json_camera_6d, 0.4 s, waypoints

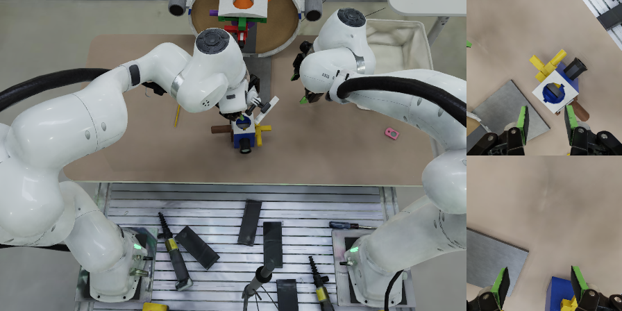R 206 -204 1223, -18 35 92, 32 90 -28, 75. L 36 -129 1112, 24 31 92, -64 77 -9, 47. Camera 1165, -1 -42 -91
{"right": {"position": [0.206, -0.204, 1.223], "rotation": [0.930, -0.247, 0.273, 0.323, 0.904, -0.281], "gripper": 0.075}, "left": {"position": [0.036, -0.129, 1.112], "rotation": [0.734, 0.566, -0.375, -0.637, 0.766, -0.091], "gripper": 0.047}}

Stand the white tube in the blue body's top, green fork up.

{"right": {"position": [0.292, -0.301, 1.296], "rotation": [0.788, -0.615, -0.021, 0.591, 0.765, -0.256], "gripper": 0.076}, "left": {"position": [-0.043, -0.117, 1.130], "rotation": [0.824, 0.134, -0.550, -0.321, 0.911, -0.259], "gripper": 0.046}}
